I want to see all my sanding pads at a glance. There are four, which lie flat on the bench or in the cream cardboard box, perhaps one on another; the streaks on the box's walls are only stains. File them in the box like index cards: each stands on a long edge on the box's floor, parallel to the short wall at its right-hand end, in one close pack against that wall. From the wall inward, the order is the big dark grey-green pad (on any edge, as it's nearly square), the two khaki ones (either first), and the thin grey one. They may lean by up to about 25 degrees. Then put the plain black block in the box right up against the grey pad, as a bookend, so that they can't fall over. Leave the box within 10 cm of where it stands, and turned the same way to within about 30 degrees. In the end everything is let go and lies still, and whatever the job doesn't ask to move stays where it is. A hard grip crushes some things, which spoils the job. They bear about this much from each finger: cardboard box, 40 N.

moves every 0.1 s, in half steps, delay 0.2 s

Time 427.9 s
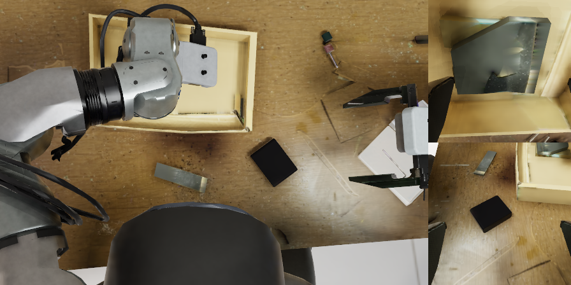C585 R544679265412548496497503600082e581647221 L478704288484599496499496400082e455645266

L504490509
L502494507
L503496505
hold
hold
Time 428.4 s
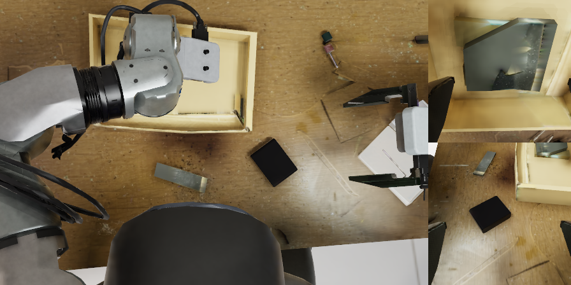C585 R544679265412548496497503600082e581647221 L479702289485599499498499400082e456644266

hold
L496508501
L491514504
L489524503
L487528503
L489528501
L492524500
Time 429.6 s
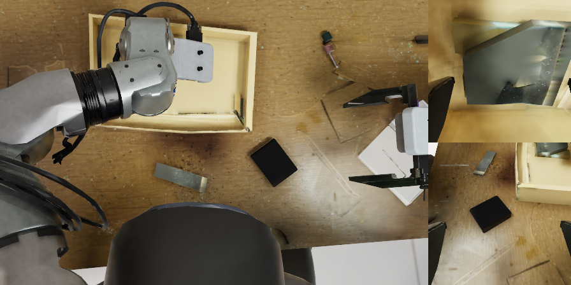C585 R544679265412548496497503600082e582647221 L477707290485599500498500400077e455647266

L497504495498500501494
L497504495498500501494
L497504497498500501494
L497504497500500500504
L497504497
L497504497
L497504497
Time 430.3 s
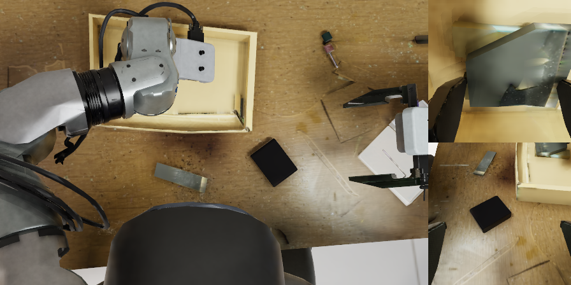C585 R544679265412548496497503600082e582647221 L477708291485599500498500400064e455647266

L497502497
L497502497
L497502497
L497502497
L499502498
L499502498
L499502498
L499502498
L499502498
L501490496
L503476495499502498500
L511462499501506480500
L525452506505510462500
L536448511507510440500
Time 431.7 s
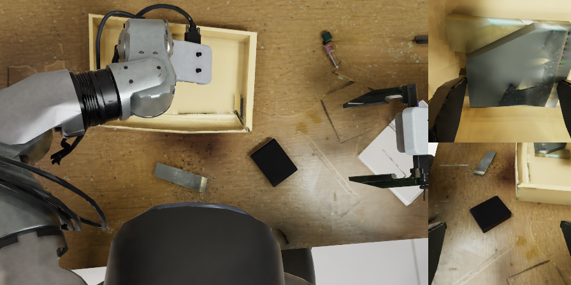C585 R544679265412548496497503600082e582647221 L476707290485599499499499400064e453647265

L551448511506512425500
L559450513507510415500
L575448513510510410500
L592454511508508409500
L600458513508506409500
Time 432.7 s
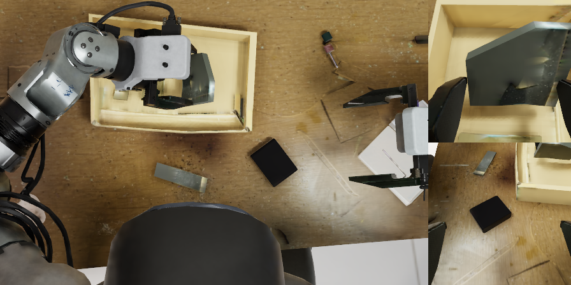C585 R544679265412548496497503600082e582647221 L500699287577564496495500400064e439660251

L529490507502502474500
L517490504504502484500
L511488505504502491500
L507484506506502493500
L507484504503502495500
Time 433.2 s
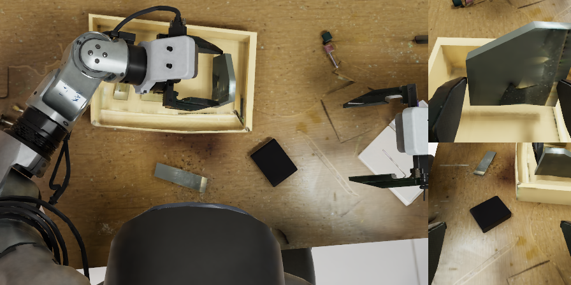C585 R544679265412548496497503600082e582647221 L507699288589546496496499400064e444667248

L507484504503502495500
L509484504503500495500
L507486504
L508488502
L504492501
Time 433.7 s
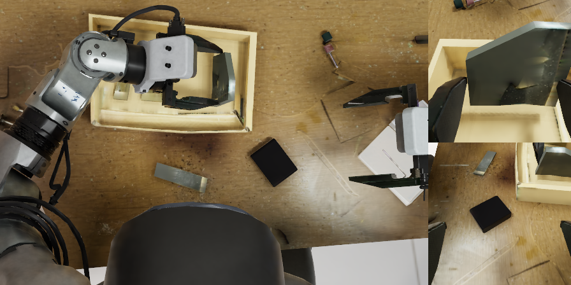C585 R544679265412548496497503600082e582647221 L507699288589545496495500400064e444667248

L502494500
hold
hold
hold
hold
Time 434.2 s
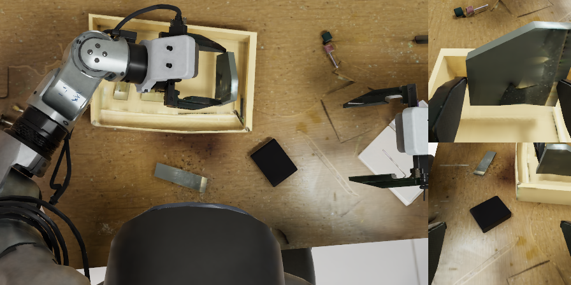C585 R544679265412548496497503600082e582647221 L508697288590543496495501400064e444668249

L504514501499502498500
L510526500
L515534500497502495500
L518538492
L518532492499502498500
L517526492
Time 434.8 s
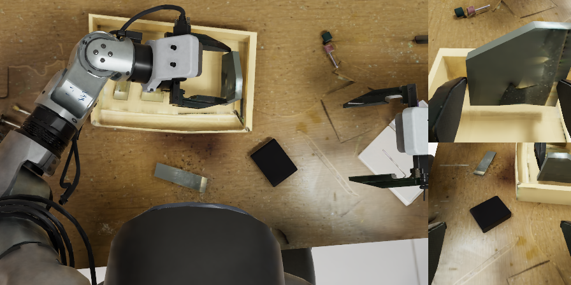C585 R544679265412548496497503600082e582647221 L511700288592540495495500400063e447669249

L510518494
L506512493
L501510494500502502519
L501508494500502502519
L501508494500502502513
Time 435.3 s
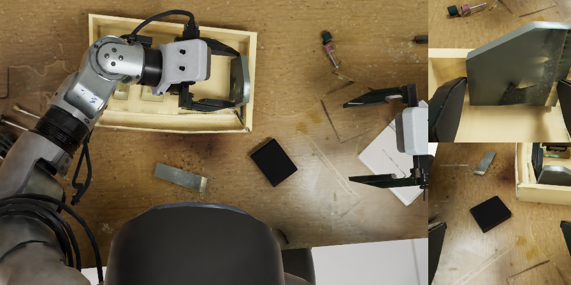C585 R544679265412548496497503600082e582647221 L513703288592539495494500400066e450671249

L502508492
L501506494
L501504496
hold
hold
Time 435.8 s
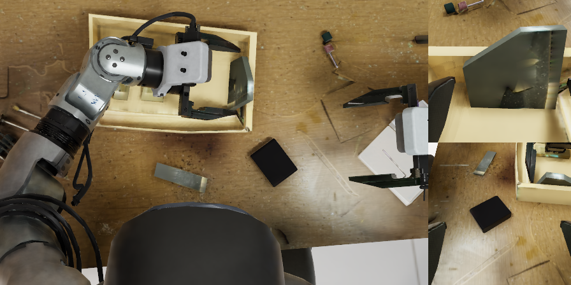C585 R544679265412548496497503600082e582647221 L513704287592539494494499400081e449671249

hold
L494486499
L488474499498500500500
L471450499497502505500
L456436501495502511500
L435438504497506536500
L426446500500510556500
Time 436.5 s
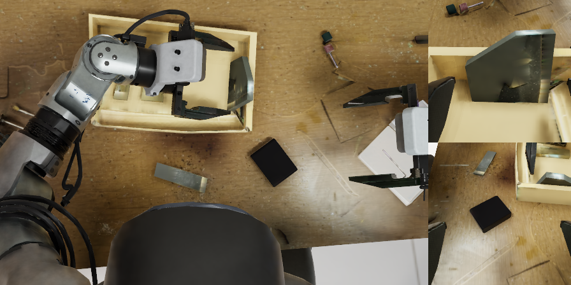C585 R544679265412548496497503600082e582647221 L510700287590543494493499400081e446668249

L421478503504508575500
L428508498504504583500
L433530504507500586500
L432538508509498589500
L442538510511498581500
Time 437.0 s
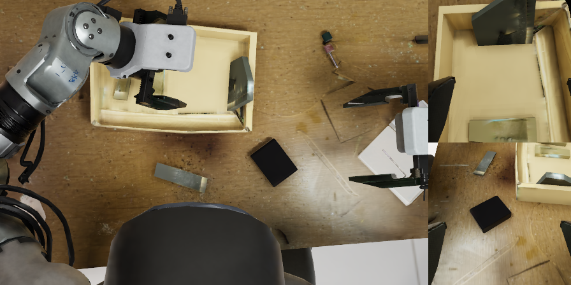C585 R544679265412548496497503600082e582647221 L495693288561578490487498401081e440654255

L450536510511498573500
L458534512511498556500
L468532513510498544500
L480530514508498525500
L491526512505498512500
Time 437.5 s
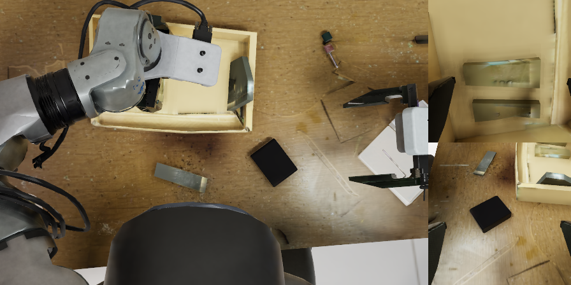C585 R544679265412548496497503600082e582647221 L486701289513599496484498401081e447647263

L495512511505496503500
L495502511
L495496511
L496496509
L496496509
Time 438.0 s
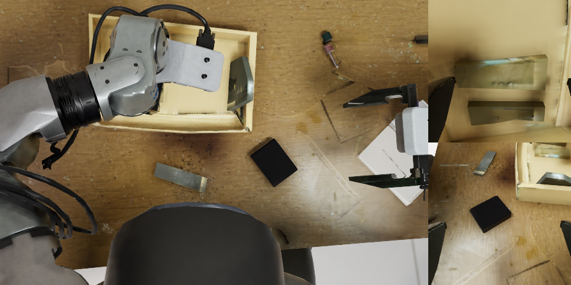C585 R544679265412548496497503600082e582647221 L485705289506600497484498401081e450649263

L496496509
L496496507
L499496506
L499496504
L499498504
hold
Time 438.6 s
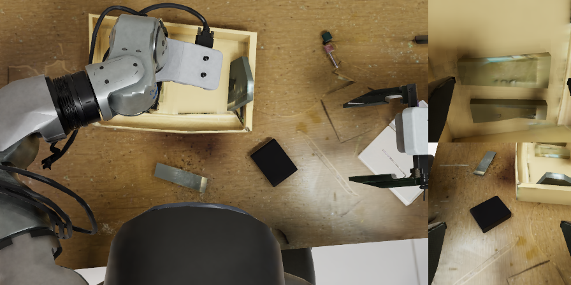C585 R544679265412548496497503600082e582647221 L484705289505600498485499401081e450649263

hold
hold
hold
L499508504
L497516505500496500500
L497524505
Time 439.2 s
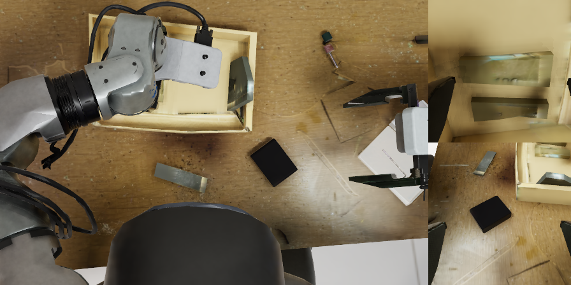C585 R544679265412548496497503600082e582647221 L484705290505600498486499401081e450649263

L500526500
L502524499
L503522497
L503514495
L503508495
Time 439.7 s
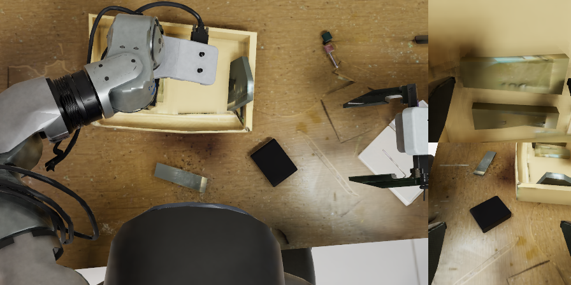C585 R544679265412548496497503600082e582647221 L483709291505600499488499401081e450651263

L503506495498502500483
L503506495498502500483
L503506495498502500490
L503506495498502500491
L503504495498502500491
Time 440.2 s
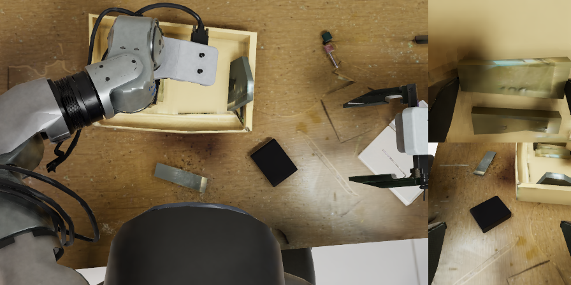C585 R544679265412548496497503600082e582647221 L483710291505600499488500401074e450651263

L503504495498502500491
L503504495
L501504494
L501504494
L501504494
L501504494
L503504495
L503504495
L501504494
L499504496
L501504496
L501504494
L504486493
L506470493499502496490
L518452494495498478490
L524438504494492459490
L544446505491490436490
L561456503489490421490
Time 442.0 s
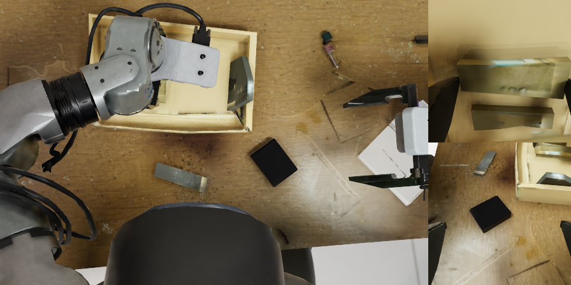C585 R544679265412548496497503600082e582647221 L485706290512599498488500401074e448651262

L569466505491488413490
L569466511494486410490
L560472509497486415490
L553474509500488419490
L541480508503492431490
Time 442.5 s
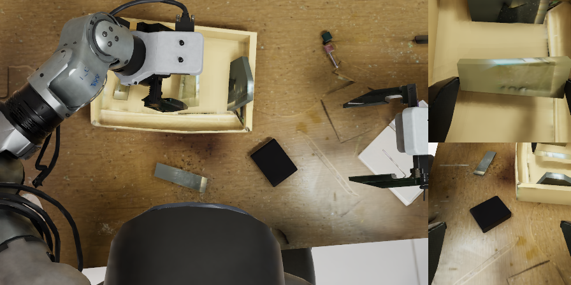C585 R544679265412548496497503600082e582647221 L497702288564576491495493400074e442659254

L527488507502494443490e520546470
L515492506502496459490e519534480
L505496503502498474490
L499496504503500486490
L500494502502500492490
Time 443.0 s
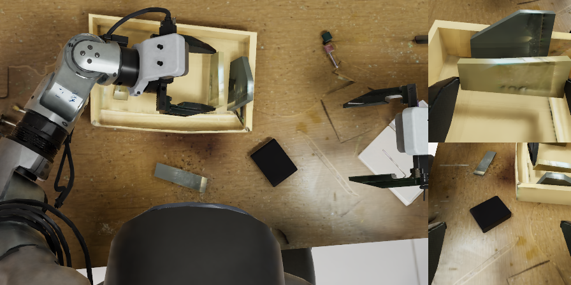C585 R544679265412548496497503600082e582647221 L505701287590543495498492400074e445669247

L500492502
L500492500
L500492500
L500490502
L500492502
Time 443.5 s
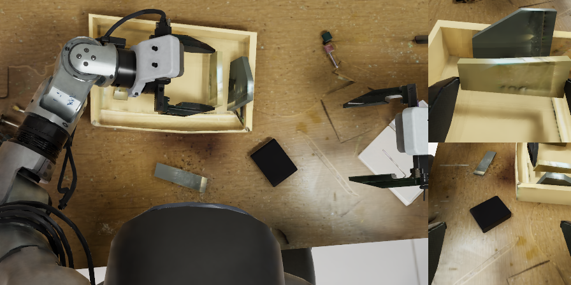C585 R544679265412548496497503600082e582647221 L505702287592538496498493400074e446671246

L500494502
hold
hold
hold
hold
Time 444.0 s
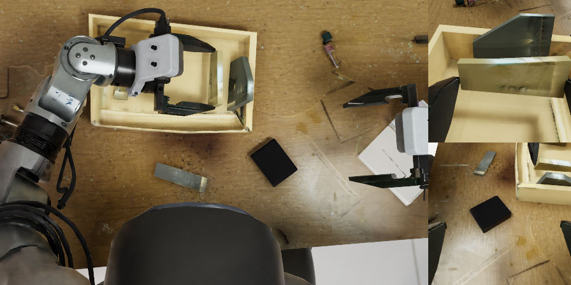C585 R544679265412548496497503600082e582647221 L505701288593537496498493400074e446670246

hold
L504512499
L511524499500500498490
L517534496
L518538494500500498490
L518530492
L518522494
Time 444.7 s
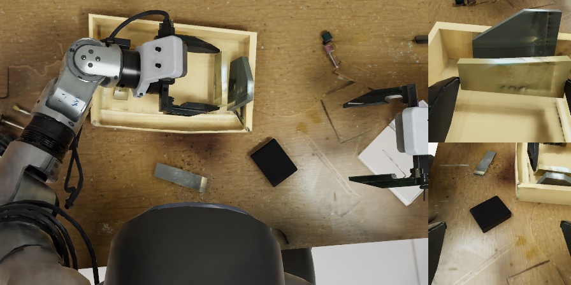C585 R544679265412548496497503600082e582647221 L507704288593535496498493400074e448672247

L512514493
L508510494
L505508495502502500514
L503506495500502500509
L503508495500502502507
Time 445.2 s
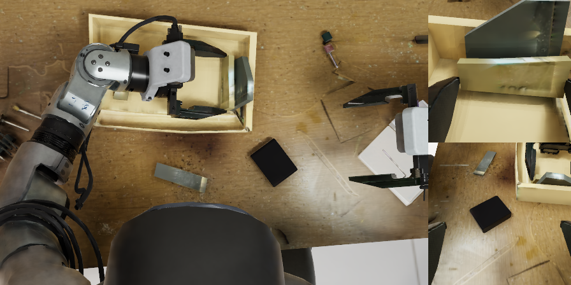C585 R544679265412548496497503600082e582647221 L509706287594535496498493400074e450673247

L501506496
L501504496
hold
hold
hold
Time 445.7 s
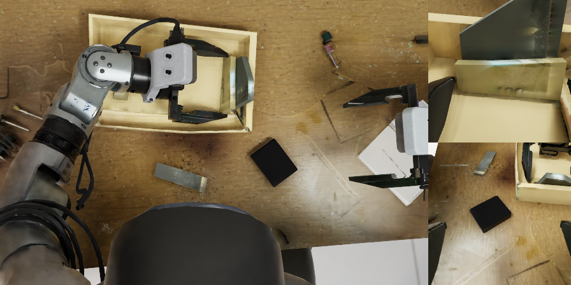C585 R544679265412548496497503600082e582647221 L510707286593535495498493400081e451673247

hold
L494486500
L487474501
L479454503498500501500
L474442504496500501500
L471440501494498515500
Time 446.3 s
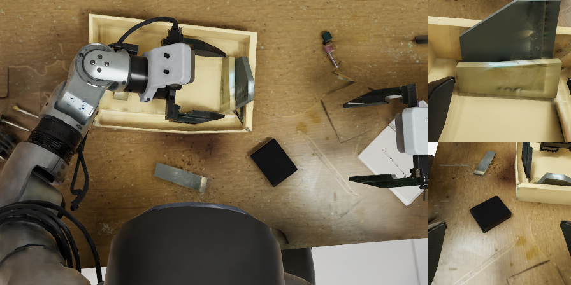C585 R544679265412548496497503600082e582647221 L508705286593537495497493400081e448672247

L473440501495500528500
L456456501496502549500
L440476501497504563500
L419496504499504578500
L408506506501506585500
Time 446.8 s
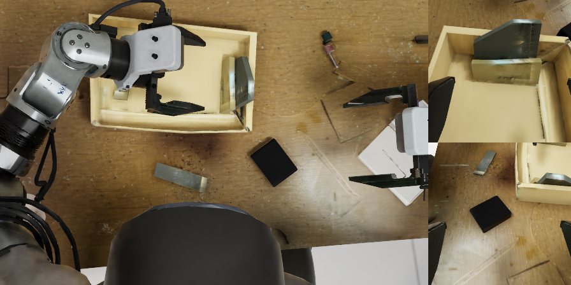C585 R544679265412548496497503600082e582647221 L500694287583556493498491400081e440663249

L401512508505506588500
L399514510507506586500
L410516513511506581500
L418522513512504575500
L445536513512502559500
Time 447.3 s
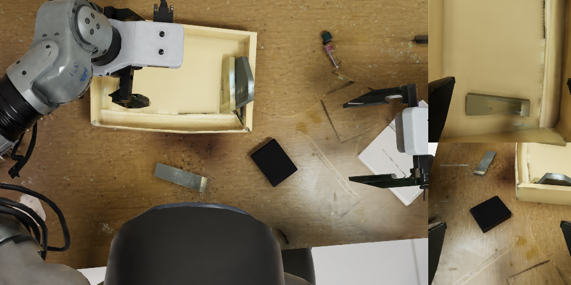C585 R544679265412548496497503600082e582647221 L482695289535593493495494400081e439649257

L466546514513502547500
L484544513510500525500
L490532514507498512500
L495516513505498503500
L499504512
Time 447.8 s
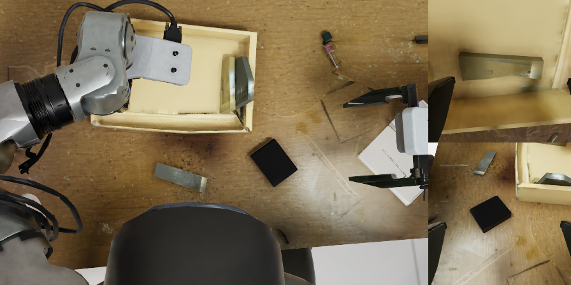C585 R544679265412548496497503600082e582647221 L473703289500600497491497400081e444647261

L497498512
L498496510
L498496508
L498496508
L498496508
L499496506
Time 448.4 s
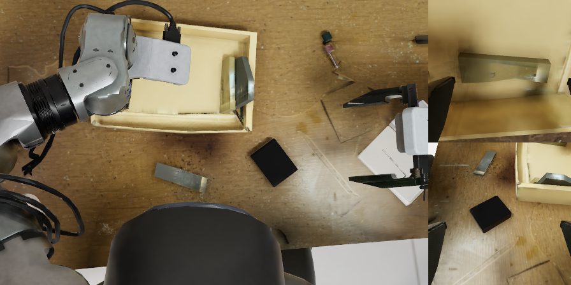C585 R544679265412548496497503600082e582647221 L473705290498600498492498400081e444648261

L501496504
hold
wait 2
L498508501
L497516503
L498524501
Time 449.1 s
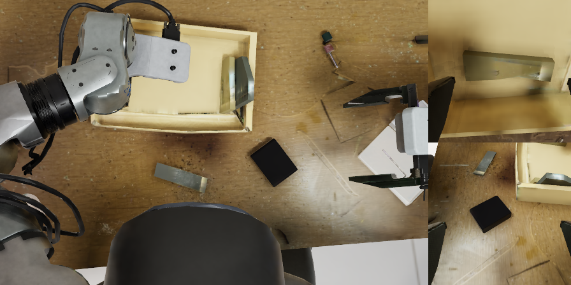C585 R544679265412548496497503600082e582647221 L473705291498600499492499400081e444649261

L498526500500498500500
L499524498
L500520498
L502514499
L503508497
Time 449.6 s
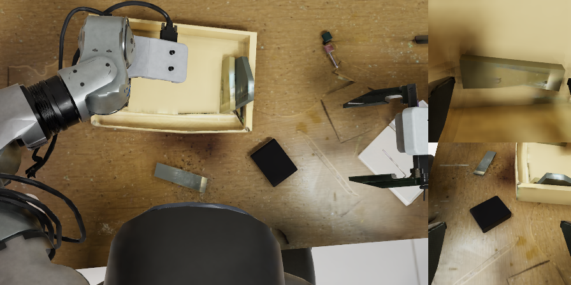C585 R544679265412548496497503600082e582647221 L472709291498600500494500400081e445651260

L501506496498502500480
L501506496498502500480
L501504496498502500489
L501504496498500500491
L501504496498500500491
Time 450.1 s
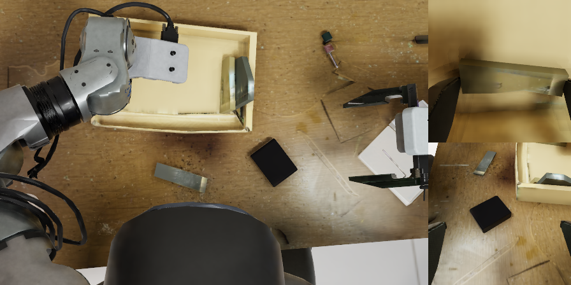C585 R544679265412548496497503600082e582647221 L472710291499600500493500400072e445651260

L501504496498500500491
L501504496
L501504496
L501504496
L501504496
L501502496
L501502496
L501504496
L501504496
L501502496
L503486497499502498490
L505468495
L523450498500502475490
L536436505502500457490
L565444506501500432490
L585456505502502418490
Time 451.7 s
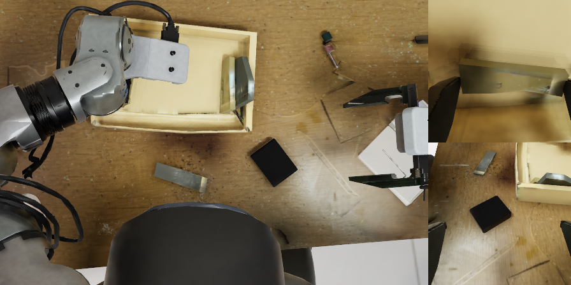C585 R544679265412548496497503600082e582647221 L474706290505600499493500400072e443651259

L596466503502500410490
L595468507503498408490
L589472506502498412490
L581474506501498416490
L556482506501498430490
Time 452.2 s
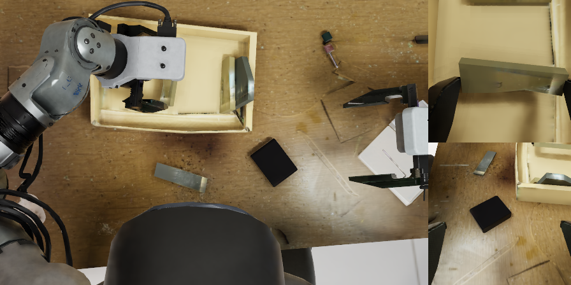C585 R544679265412548496497503600082e582647221 L491702287560580495493498400072e438658252

L540488506501498440490
L521494505500498459490
L516496500499500471490
L506492501500500484490
L504490501500500492490
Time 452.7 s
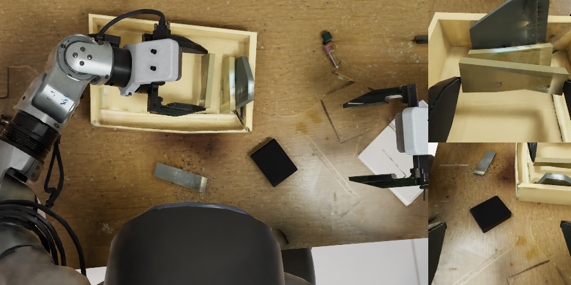C585 R544679265412548496497503600082e582647221 L502702287589545495496498400072e442668247

L501490502
L501490502
L501490502
L501490502
L501492502
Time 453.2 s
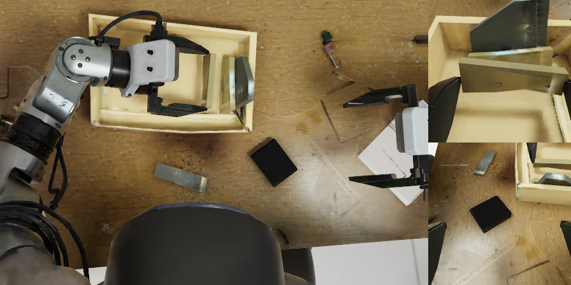C585 R544679265412548496497503600082e582647221 L503702287591541496496498400072e443669246

L501494502
L500496502
hold
hold
hold
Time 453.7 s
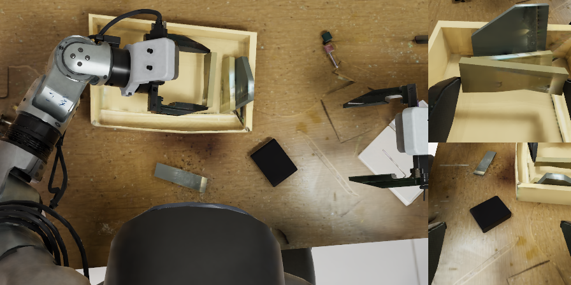C585 R544679265412548496497503600082e582647221 L503701287591541495496498400072e444669247

hold
L506512500500500498490
L510524500501500496490
L517534498500500494490
L517538496
L520530493
L518524492500502500490
L514514493
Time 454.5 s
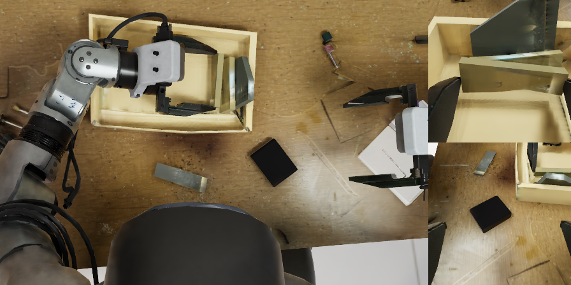C585 R544679265412548496497503600082e582647221 L506704288593537496497498400072e447671247

L510510494
L505506495500504502514
L505506495500504502511
L503506495500502502508
L503506495
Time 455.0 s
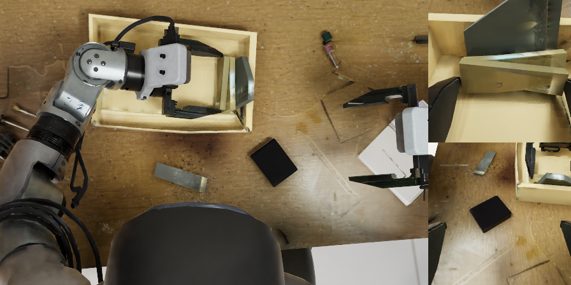C585 R544679265412548496497503600082e582647221 L508707287593536495496498400077e449672247

L503504495
L501504496
L500504498
hold
hold
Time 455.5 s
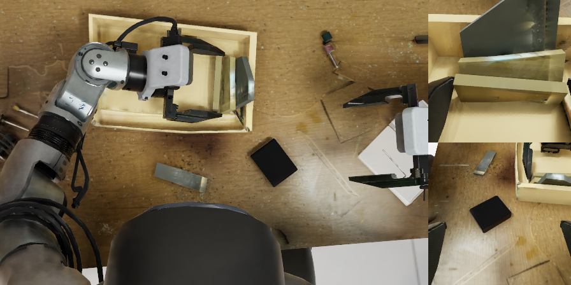C585 R544679265412548496497503600082e582647221 L508707287593537494495498400081e450672247

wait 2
L498486500
L499470498498500500500
L495454497499502504500
L492448498499504506500
L489458495500510523500
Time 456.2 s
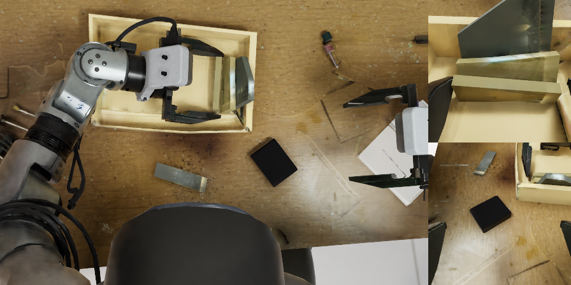C585 R544679265412548496497503600082e582647221 L508705286592538493494497400081e448671247

L488468491501516537500
L485478484503522552500
L480484481506524559500
L475482477512530567500
L471480476516534574500
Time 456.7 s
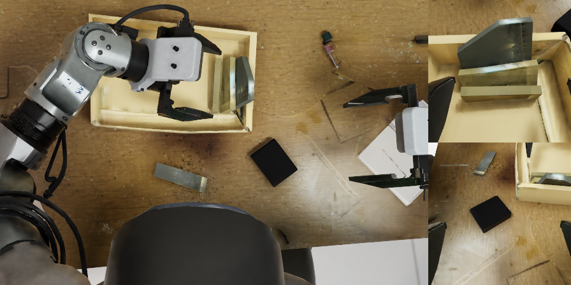C585 R544679265412548496497503600082e582647221 L505697284580559485485496401081e443663252

L469480474525542574500
L468482471528548571500
L472490464533560558500
L475496461533568550500
L478504455534576537500
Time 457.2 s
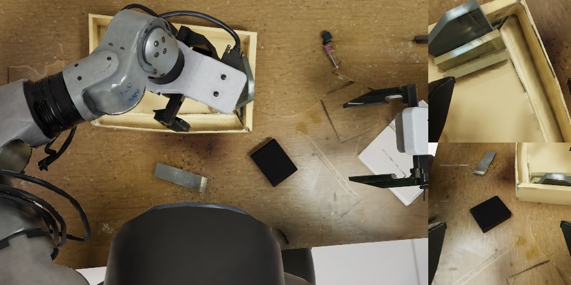C585 R544679265412548496497503600082e582647221 L501693279538590480458497409081e447650262

L483508452534582529500
L484518449531586518500e502464507
L484522449528588513500e501464504
L485526445523588508500
L486528443522588503500
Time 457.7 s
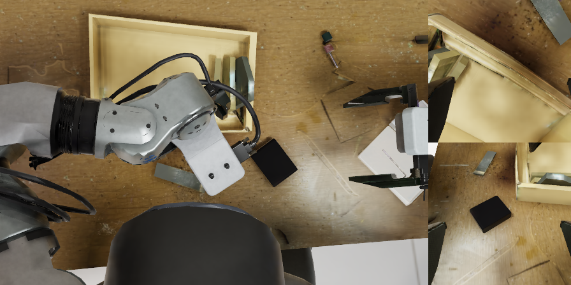C585 R544679265412548496497503600082e582647221 L496694268503600492416498446081e450642265

L487524451523580500500
L489522460521574497500
L495524472519558499500
L497528479515546498500
L500530490509524496500
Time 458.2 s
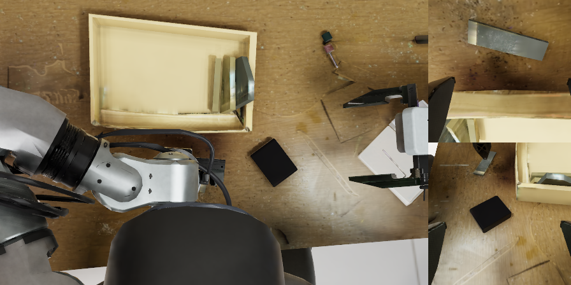C585 R544679265412548496497503600082e582647221 L492700256501600509400500509081e450639265

L499532496505512497500
L502520500
L503510505
L503502505
L501500504
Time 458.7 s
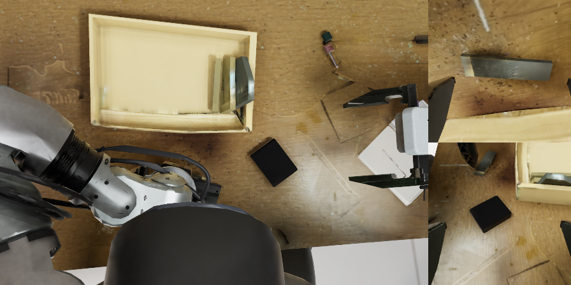C585 R544679265412548496497503600082e582647221 L492706253504599513403500525081e451642265

hold
hold
L502514507
L504528509502496500500
L503534505
L503528503
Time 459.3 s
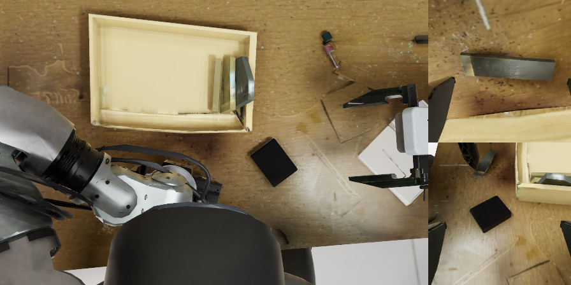C585 R544679265412548496497503600082e582647221 L492707254504599514403500525081e451643265

L501516502
L502508500
L499506498
L497506497
L497506497498500501481
